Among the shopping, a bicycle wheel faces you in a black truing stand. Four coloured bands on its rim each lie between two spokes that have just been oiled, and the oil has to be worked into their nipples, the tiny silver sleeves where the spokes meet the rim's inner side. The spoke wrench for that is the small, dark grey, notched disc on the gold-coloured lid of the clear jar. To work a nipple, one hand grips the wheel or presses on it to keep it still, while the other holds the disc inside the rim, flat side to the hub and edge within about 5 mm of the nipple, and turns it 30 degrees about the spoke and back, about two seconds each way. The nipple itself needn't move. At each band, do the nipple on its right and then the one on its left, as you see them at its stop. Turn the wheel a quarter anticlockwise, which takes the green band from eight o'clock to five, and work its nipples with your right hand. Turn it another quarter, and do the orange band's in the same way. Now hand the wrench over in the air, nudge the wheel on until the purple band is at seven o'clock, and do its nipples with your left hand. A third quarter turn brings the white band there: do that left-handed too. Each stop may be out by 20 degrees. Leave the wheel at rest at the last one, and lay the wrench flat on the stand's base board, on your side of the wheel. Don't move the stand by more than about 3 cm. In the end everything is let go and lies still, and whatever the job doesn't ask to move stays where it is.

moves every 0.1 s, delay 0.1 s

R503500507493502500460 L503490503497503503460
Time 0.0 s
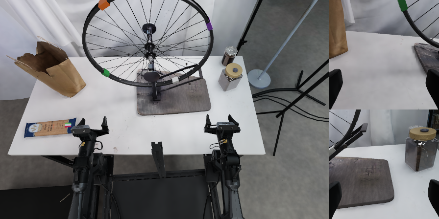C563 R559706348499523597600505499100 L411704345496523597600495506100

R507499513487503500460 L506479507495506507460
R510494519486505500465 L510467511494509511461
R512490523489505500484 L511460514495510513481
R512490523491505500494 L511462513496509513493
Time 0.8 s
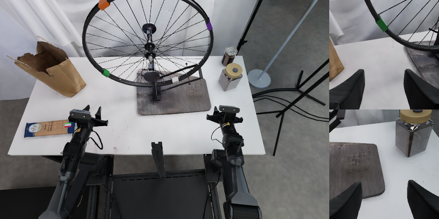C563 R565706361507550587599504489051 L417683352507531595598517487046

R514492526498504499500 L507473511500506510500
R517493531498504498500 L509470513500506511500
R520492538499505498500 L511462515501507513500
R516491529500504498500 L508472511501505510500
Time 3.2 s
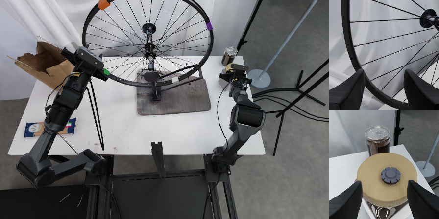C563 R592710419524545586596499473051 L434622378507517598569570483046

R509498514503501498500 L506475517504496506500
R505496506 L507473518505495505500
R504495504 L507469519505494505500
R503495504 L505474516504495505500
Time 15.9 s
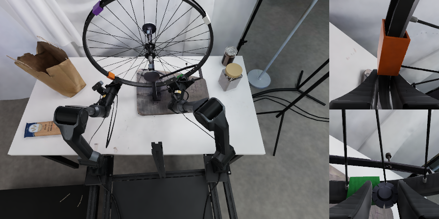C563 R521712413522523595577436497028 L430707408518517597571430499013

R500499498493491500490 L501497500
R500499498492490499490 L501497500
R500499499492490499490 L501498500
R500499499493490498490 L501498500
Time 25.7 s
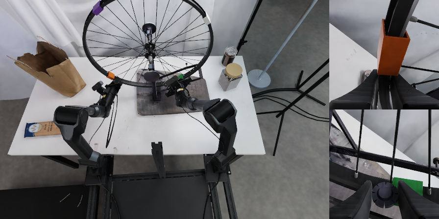C563 R510719410491543590582451531028 L429707408518516597572430499013

R505498501506512500490
R504497501507511501490
R504497501507511501490 L501498500
R504497501506512501490
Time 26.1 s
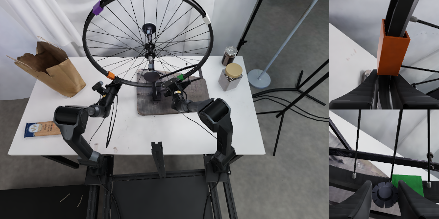C563 R510719411501537593584449519028 L429707408518516597572430499013

R504497501506512501490
R504498501506512501490 L501498499
R505498501506512500490
R505498500506511501490 L501499499
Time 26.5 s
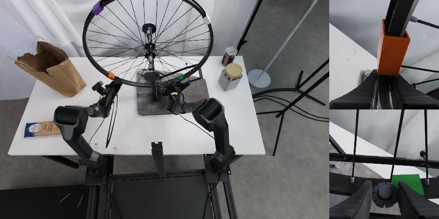C563 R510719411511531594586449507028 L429707408518516597572430499013

R505498500505509501490
R505498500504508501490
R505496493502506500490
R505493486501504499490
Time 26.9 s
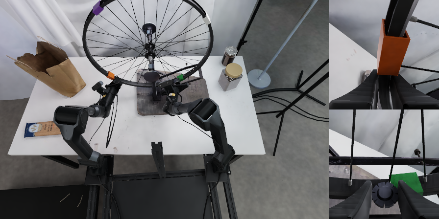C563 R510719411517527595586449499028 L429707408518516597572430499013

R512489486501506495490 L501499500500501500533
R520484488501508492490 L501499500500501500533
R527480492502510488490 L500501499498500499520
R531478495502511486490 L499505499497500498500
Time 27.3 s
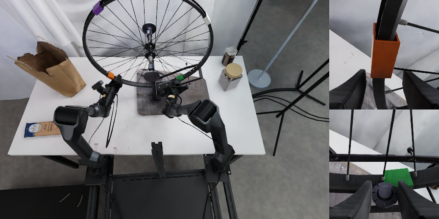C563 R513716408523525594583444494028 L430705408519513597573432495045

R524484496501509490490 L499506499497499498500
R517490497501506494490 L499507499496499498500
R511493499501504498490 L499507490497499499500
R508494499 L500506481
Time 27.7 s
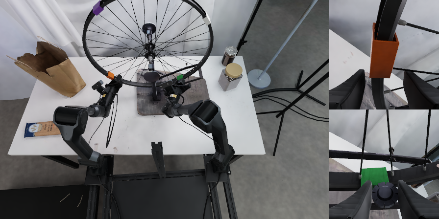C563 R517713407530522593577437490028 L430705408519515597573431496045

R508494499 L500500473499501501500
R508494499 L499494470500501503500
R506496499 L499479474502503509500
R504498500 L500469477504505515500
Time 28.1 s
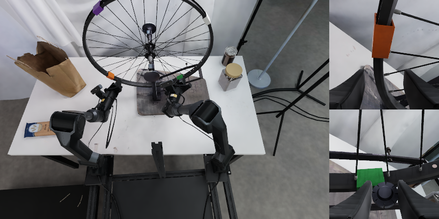C563 R519712407532521592577437488028 L430703399520516597574433496045

R502500500 L499474484503504515500
L500474486503504517500
L499471488503504519500
L499476492503503516500
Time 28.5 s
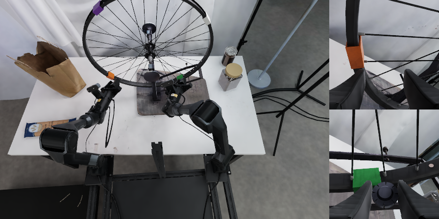C563 R519711407532521592576437488028 L431692394523515596584447488045

L500471494504503517500
L500467494505503519500
L499475495504502515500
L500472495504502517500
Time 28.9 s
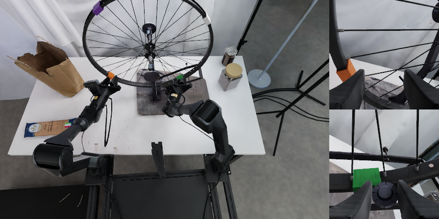C563 R519711407532521592576437488028 L432681391524513596591463482045

L500468495504502520500
L500460495506502524500
L500458495506502525500
L501458495505501525500
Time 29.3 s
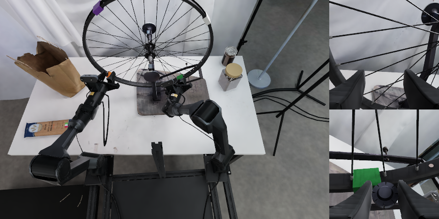C563 R519711407532521592576437488028 L431669390523513596597486479045

L502459495505500525500
L501473497503500518500
L501473497503499517500
L501469497502499518500
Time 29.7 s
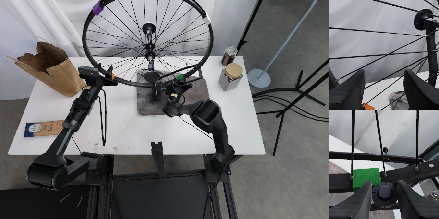C563 R519711407532521592576437488028 L432658389521514597597511478045

L501473498502499514500
L501470498503498516500
L501466498503497518500
L500471499502497514500
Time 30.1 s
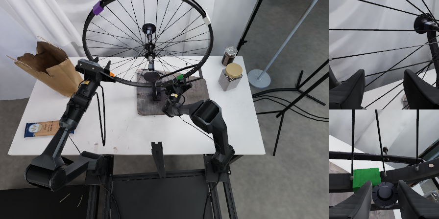C563 R519711407532521592576437488028 L433647388517514598593529479045

L499469500502496515500
L500469501501496516500
L501472502501496516500
L501470503501496516500
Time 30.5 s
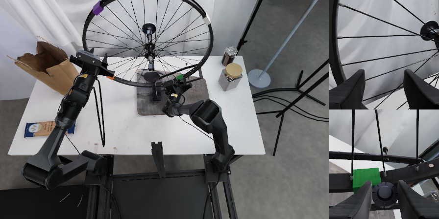C563 R519711407532521592576437488028 L433634387511512599588544484045

L501468505500495516500
L501468505500494516500
L500467506500493515500
L500470508500492513500
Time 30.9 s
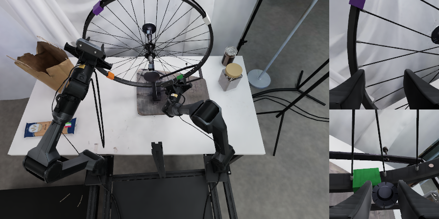C563 R519711407532521592576437488028 L433622388504511599581558490045

L500474508499492511500
L500481508499493510500
L500487509498494508500
L501491511498494506500
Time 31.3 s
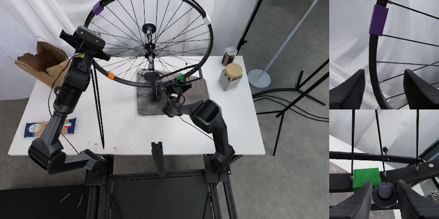C563 R519712407532521592576437488028 L433613389496510599575566496045

L501494511498495505500
L501496510498495505500
L501497509499496504500
L501497509499496504500
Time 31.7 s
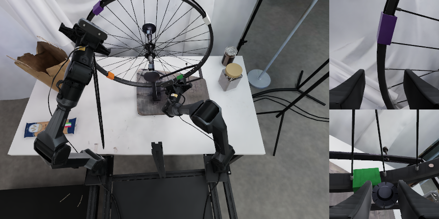C563 R519712407532521592576437488028 L433609392490511599573569500045

L502497509499496504500
L502497509498496504500
L502500507498497503500
L502502505
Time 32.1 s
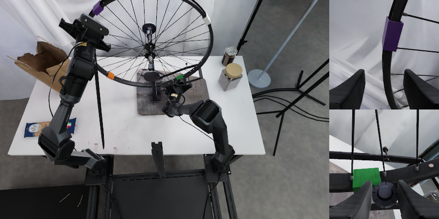C563 R519712407532521592576437488028 L432607394486511598571571502045

L502504504
L502504503
L503504503
L502504503
L502503503
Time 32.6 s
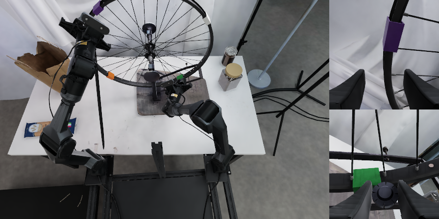C563 R519712407532521592576437488028 L432608394485511598570571502045

L502502502
hold
hold
hold
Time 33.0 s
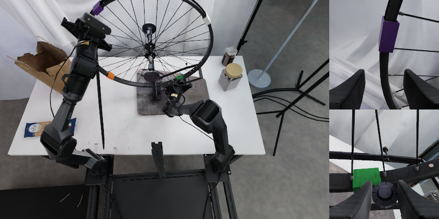C563 R519712407532521592576437488028 L433608395485512598570572502045

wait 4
L499501510
L498502520500501500500
L498502526
L500502528
L502501522501503499500
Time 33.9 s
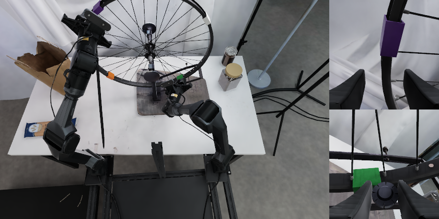C563 R519712407532521592576437488028 L432609402484513598569572502045

L502500516501503499500
L502499509501503499500
L502498504
L502497502501502499464
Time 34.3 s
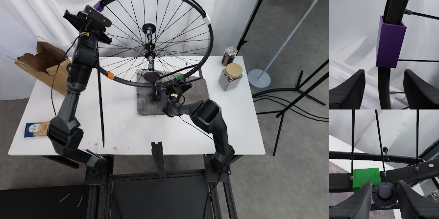C563 R519712407532521592576437488028 L431610405485513598569573501045

L502497501501502499464
L502498501501502499479
L502499502
L502499501
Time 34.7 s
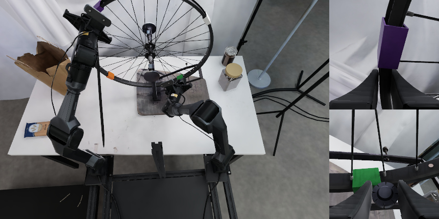C563 R519712407532521592576437488028 L432609405486512598569572500013

hold
L494509501501500495506
L486517501501500490500
L479528501500500485500
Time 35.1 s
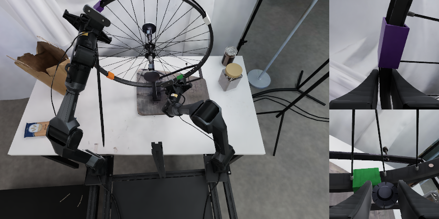C563 R519712407532521592576437488028 L430611405488512599572569501013

L475535501499500482500
L478532501499500484500
L479535501499499483500
L480538501499499482500
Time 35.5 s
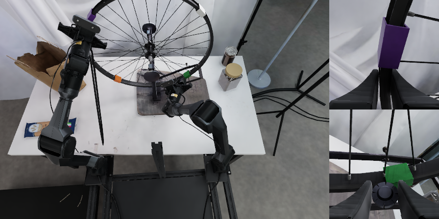C563 R519712407532521592576437488028 L422620405490513599583556501013

L482536501499499483500
L484539502499500483500
L485541502499500482500
L487538502498500484500
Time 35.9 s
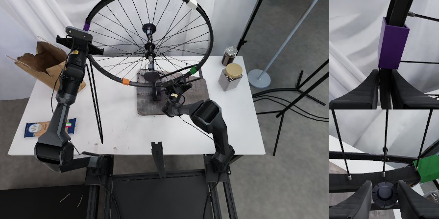C563 R519712407532521592576437488028 L416631405492514599592540502013

L489541502498500483500
L491544502498501482500
L493541502498501483500
L495543503498501483500
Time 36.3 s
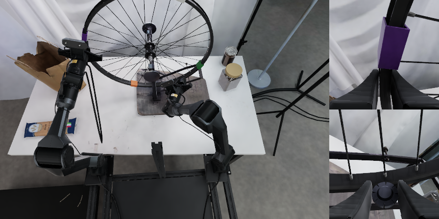C563 R519712407532521592576437488028 L412643405495516599598522501013

L496544503499500482500
L498539503499501484500
L501541503499501484500
L502544503499501483500
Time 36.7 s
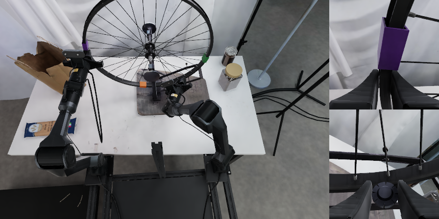C563 R519712407532521592576437488028 L410655405498517599600504501013

L503540503499501484500
L506542504498501483500
L508543504498501483500
L508538504499501485500
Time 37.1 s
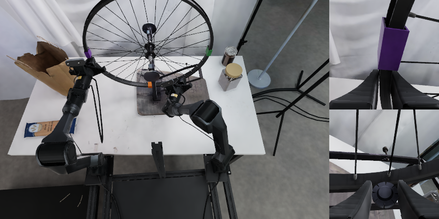C563 R519712407532521592576437488028 L411668405501517599599486501013

L512540504499502484500
L514541504499502483500
L514536504499502484500
L517537504499502484500
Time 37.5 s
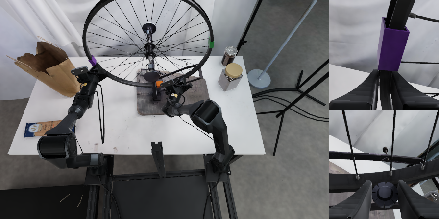C563 R519712407532521592576437488028 L414681406505517598595468500013

L520537504500502483500
L519532504500502485500
L521531504500502485500
L521529504501502485500
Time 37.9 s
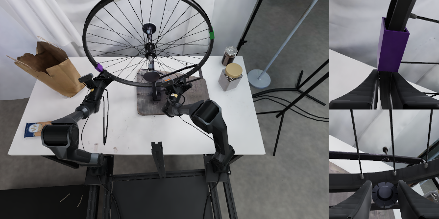C563 R519712407532521592576437488028 L419693407509516598587451500013

L521526504501502486500
L516517503501502491500
L514512503501502493500
L513510503501502494500
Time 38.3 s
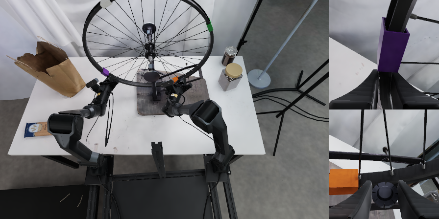C563 R519712407532521592576437488028 L424700407512515598580440499013

L513510503501501494500
L512508503501501495500
L510506503501501496500
L509504503501501496500
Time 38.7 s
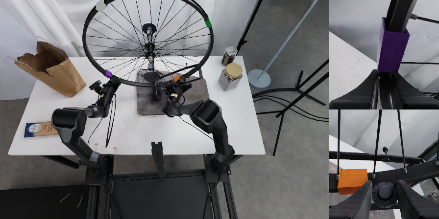C563 R519712407532521592576437488028 L427704408514514598575434499013

L508504503501501497500
L508504503502501497500
L508503502502501497500
L506501502
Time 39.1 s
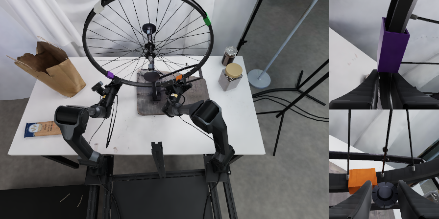C563 R519712407532521592576437488028 L429706408515513598572431498013

L503499502
L502498502
L502497502
L502497502
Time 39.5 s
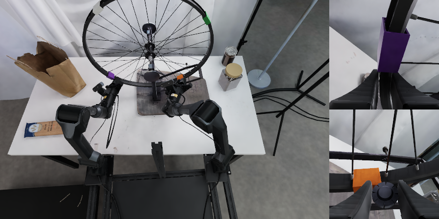C563 R519712407532521592576437488028 L430707408515513598572430498013

L502497502
L502497502
L502497502
R502500505500498500490 L502497502
R504501509500495499490 L502497502
R505501512500494499490 L502497502
R503500513501493500490 L502497502
R501499510501495500490 L502497502
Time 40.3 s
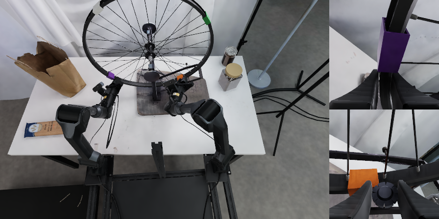C563 R521712410529521593576436491028 L430707408515513598572430498013

R500499507501496500490 L502497502
R499499503 L502497502
R498500502 L502497502
R499500501499497500490 L502497502
